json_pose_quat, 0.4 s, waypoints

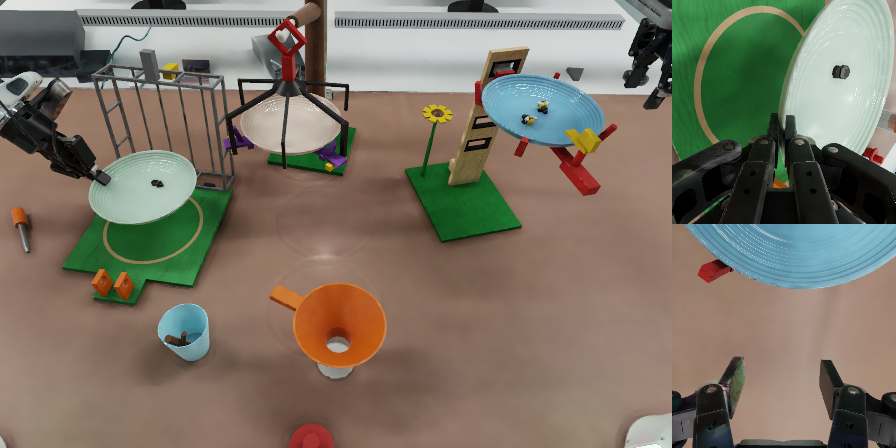R 479 -524 341, 1 0 -100, 100 10 1, 54. L 496 435 122, -16 -68 -71, -20 -68 70, 4. Camera -134 6 728, 65 -4 -76, -2 -100 3
{"right": {"position": [0.479, -0.524, 0.341], "rotation": [0.004, 0.671, 0.741, 0.001], "gripper": 0.054}, "left": {"position": [0.496, 0.435, 0.122], "rotation": [0.378, 0.917, -0.126, -0.036], "gripper": 0.004}}

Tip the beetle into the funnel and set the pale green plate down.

{"right": {"position": [0.478, -0.524, 0.341]}, "left": {"position": [0.439, 0.375, 0.206], "rotation": [0.376, 0.913, -0.145, -0.060], "gripper": 0.000}}
